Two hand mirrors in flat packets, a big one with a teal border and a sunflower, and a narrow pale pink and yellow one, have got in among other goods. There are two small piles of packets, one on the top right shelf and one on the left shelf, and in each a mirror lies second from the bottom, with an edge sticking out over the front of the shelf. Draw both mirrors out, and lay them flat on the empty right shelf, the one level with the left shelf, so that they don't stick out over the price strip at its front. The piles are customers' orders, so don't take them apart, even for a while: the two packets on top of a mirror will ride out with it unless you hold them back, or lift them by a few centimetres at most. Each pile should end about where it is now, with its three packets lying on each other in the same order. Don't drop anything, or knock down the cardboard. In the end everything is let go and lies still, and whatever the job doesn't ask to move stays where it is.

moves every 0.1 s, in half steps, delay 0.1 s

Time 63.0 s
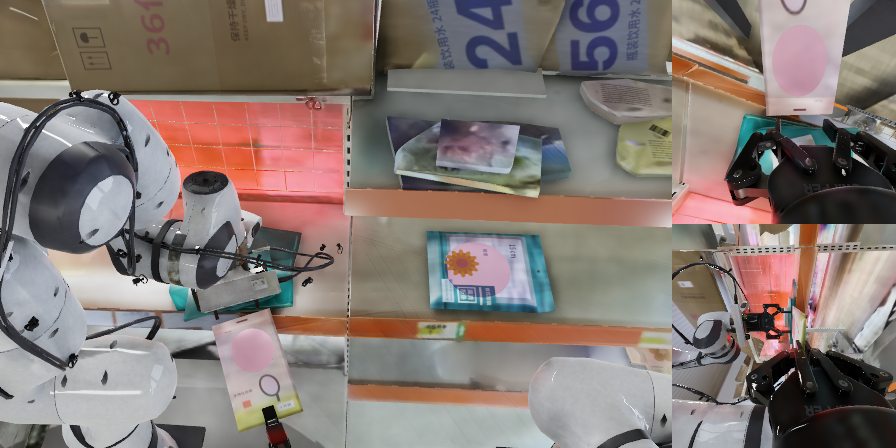C551 R470767363467500594500600500008e556677255 L451768412502600495405500467075e424610349

R585464504496510498492 L498416484
R605454502496512498492 L498398482
R618450506494514501492 L498410486
R614450509492516501492e569424504 L499432488
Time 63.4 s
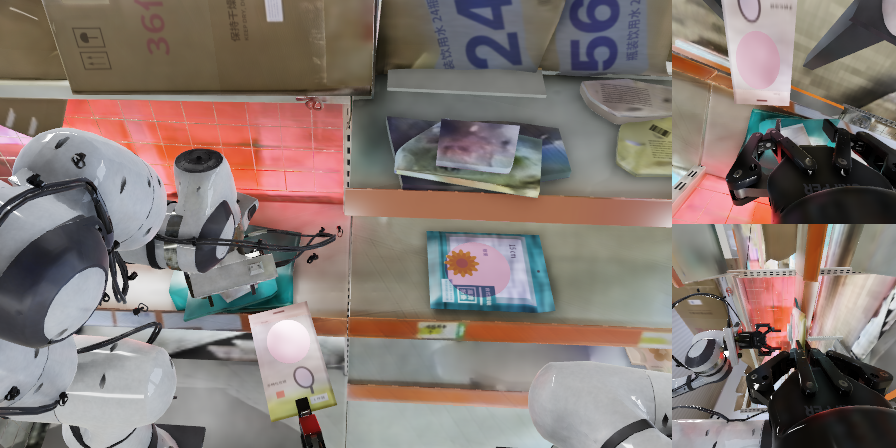C551 R489759364475503597500600497008e563665255 L451750410501600496405500467075e423610329

R605458538492516499492e551440508 L501472494
R598466559492516499492 L502492498
R575482590490512499492
R553492605490512499492
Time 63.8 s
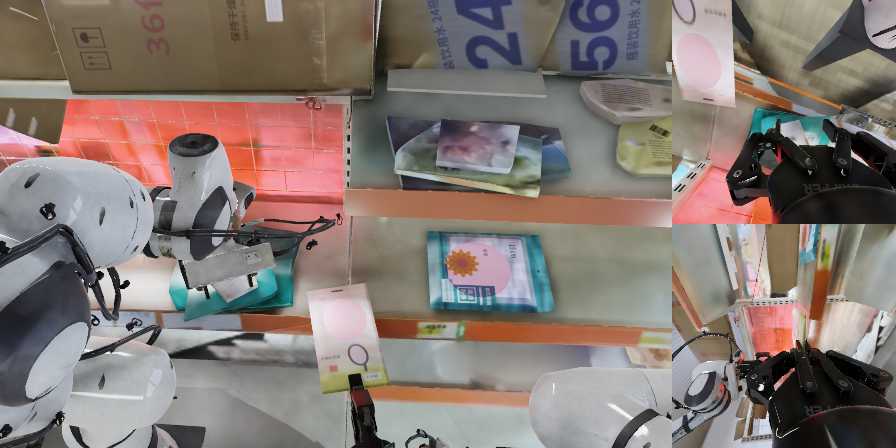C551 R510751375486509599500600491008e567657257 L451747409501600495405500467075e422611320

R534500617492510499492
R526504622492508499492
R523510614490508499492
R527510610490510499492
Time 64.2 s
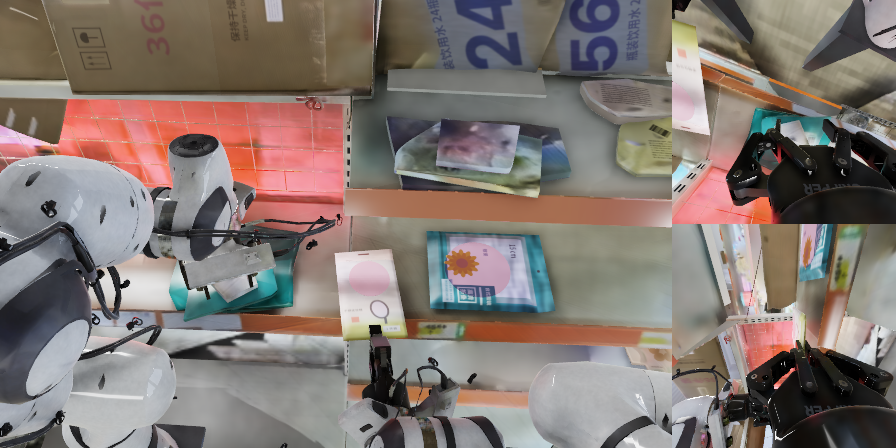C551 R517752400494515599500599485008e555667259 L451747409501600495405500467075e422611321

R518516586492510499492e426594519
R510522571490510499492e434584524
R508526551490508501492
R509522545490510501492
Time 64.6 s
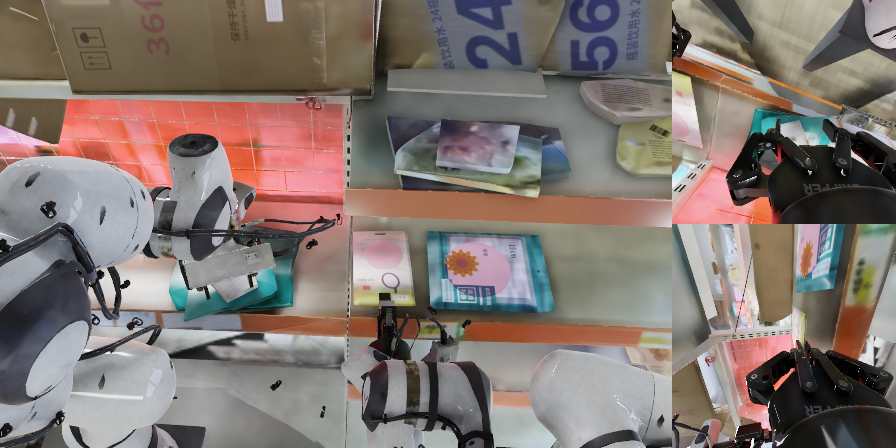C551 R522757416503523597499597477008e540682264 L451747409501600495405500468075e422611321

R508518531496506498492e463522527
R501510522
R497512508484498502514 Le509502493
R498516502468498504506 Le509502493
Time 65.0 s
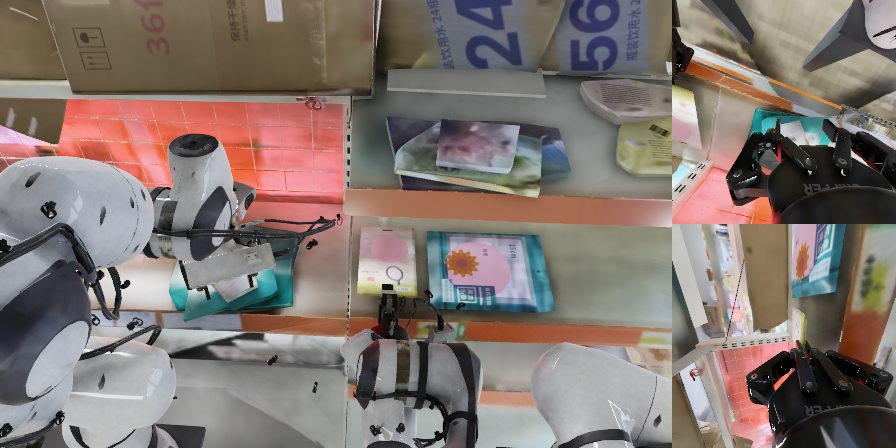C551 R523760420505527596499596473008e535692269 L451747409501600495405500467075e422611320

R499516506458498503513
R495516513462498502500e468600550
R493522509464498502511e442486559
R495510507468500504506
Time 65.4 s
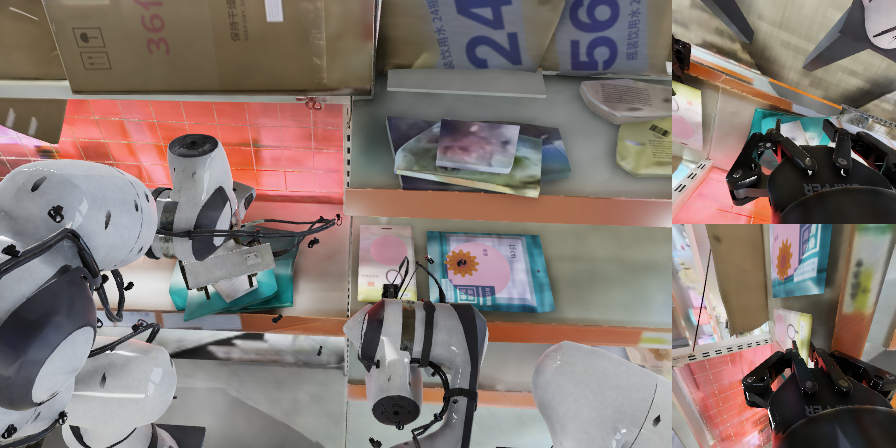C551 R524766422505553585498585447023e531706274 L451747409501600495405500468075e423612320

R492494481478500503508
R493488457490498501500e507390487
R491486461e525432469
R494488481
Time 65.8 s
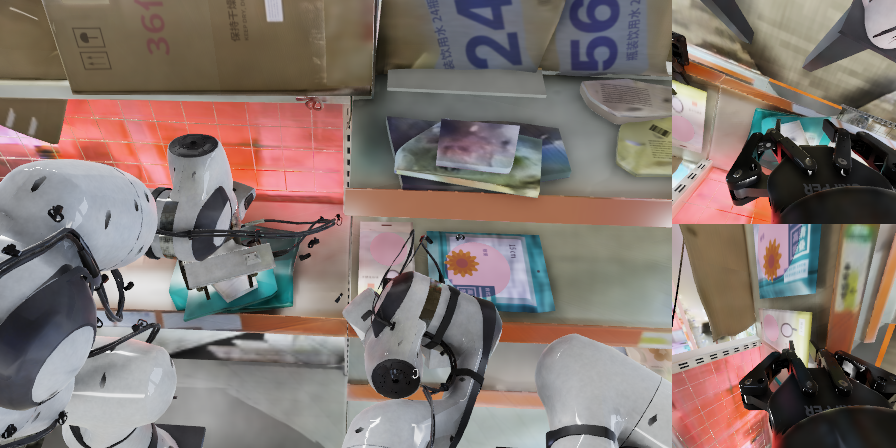C551 R522764416504562579497579438031e524689279 L451747409502600495405500468075e423612320

R500498504
R497504506
R494500501
R494498497
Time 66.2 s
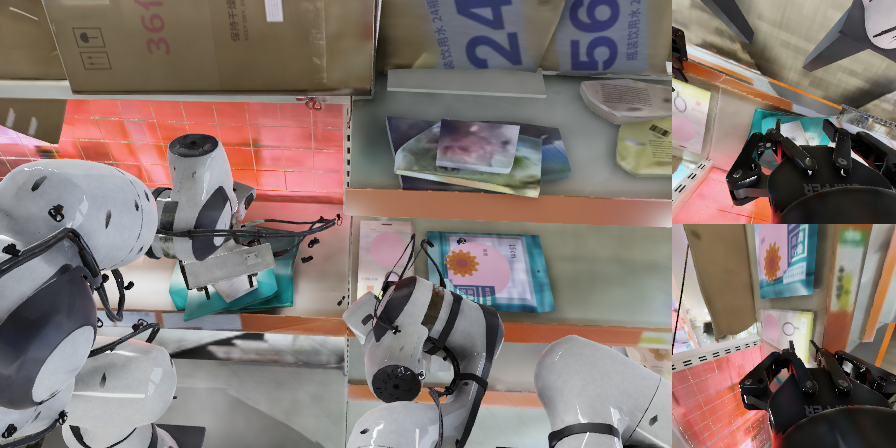C551 R523764417504562578497579438031e525685278 L451747409501600495405500468075e423612320

hold
hold
hold
R497484490504500500500
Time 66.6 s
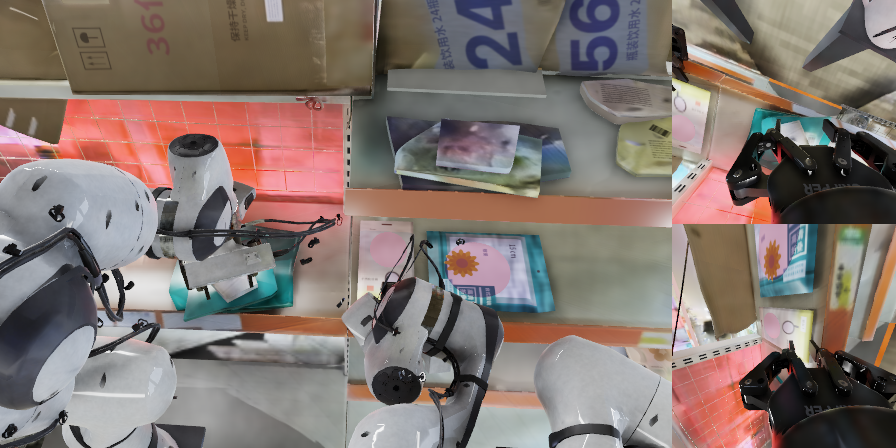C551 R522764417504562579497579438031e527684276 L451747409501600495405500468075e423612320

R494470483508500499500
R489458471512500499500
R490456469512500501500e556378475
R491460473512500501522
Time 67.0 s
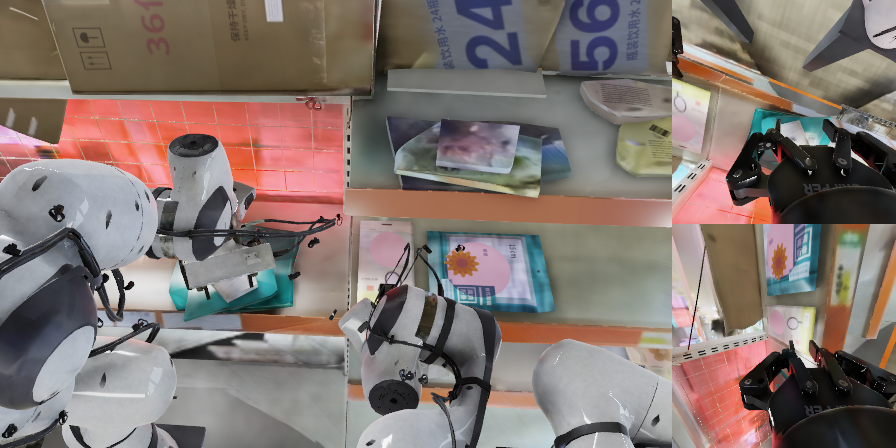C551 R520757412504556583497583444031e533672273 L451747409501600495405500468075e423612320

R497464476510500499522
R496480486506500497519
R498494496502500498509
R502502504e494508501
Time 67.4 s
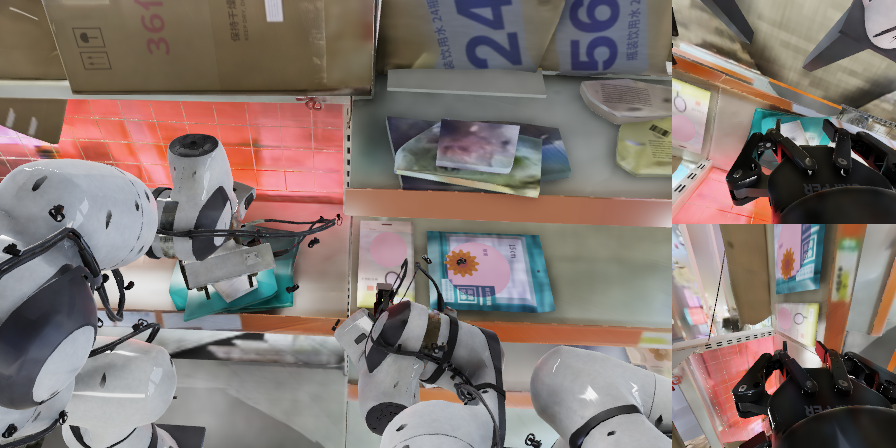C551 R520752409504552585498585448054e541655273 L451747409501600495405500468075e423612320

Re495514495
hold
hold
hold
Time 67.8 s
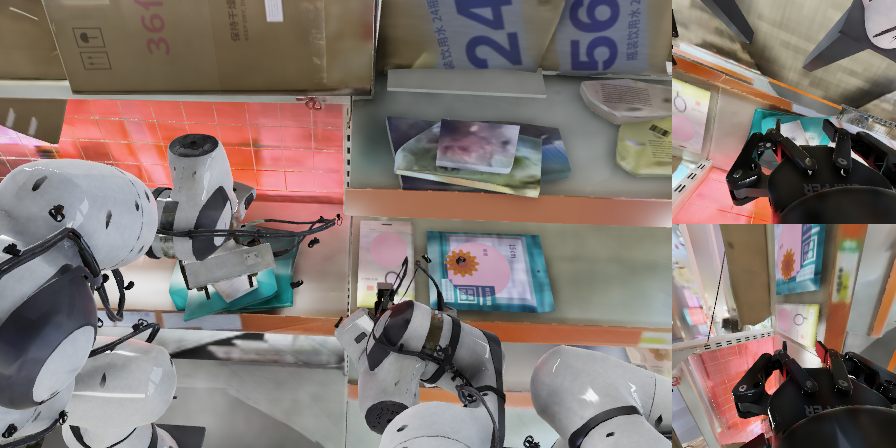C551 R520753409504552585498586448054e540655273 L451747409501600495405500468075e423612320

hold
hold
hold
hold
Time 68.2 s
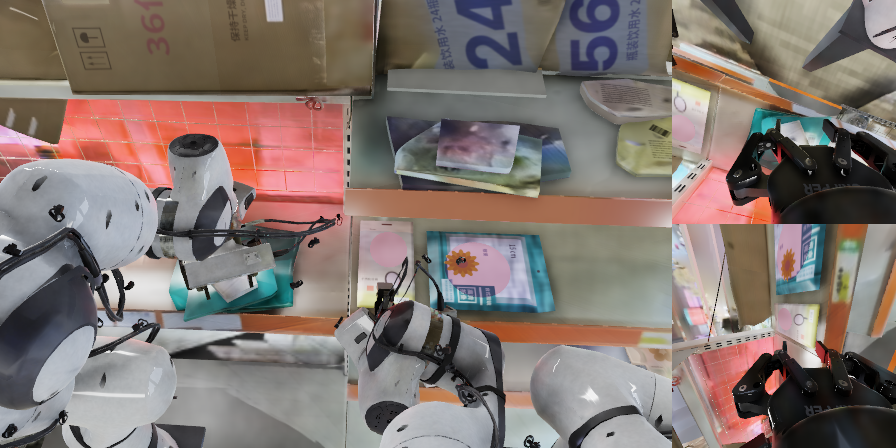C551 R520753409504552585498585448054e540655273 L451747409501600495405500468075e423612320

hold
hold
hold
hold
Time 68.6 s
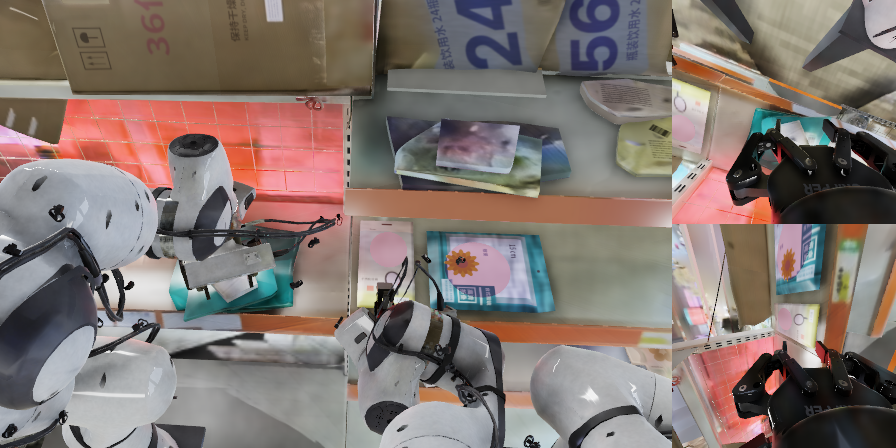C551 R520753409504552585498585448054e540655273 L451747409501600495405500468075e423612320

hold
hold
hold
hold
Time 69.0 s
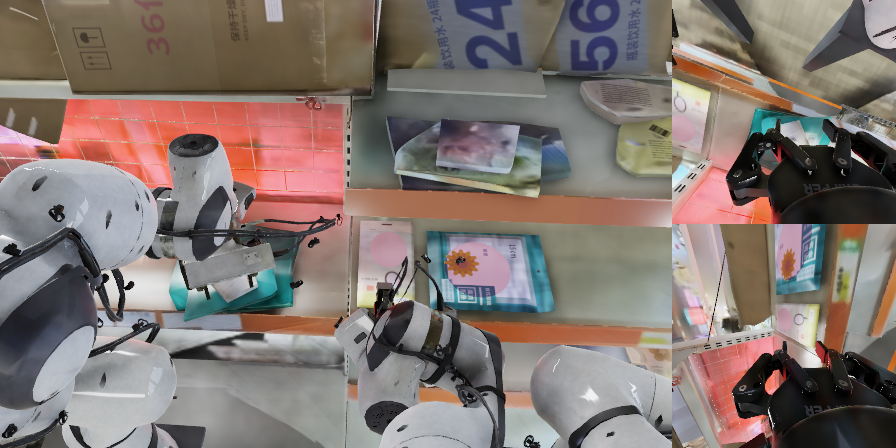C551 R520752409504552585498585448054e540655273 L451747409501600495405500468075e423612320

done
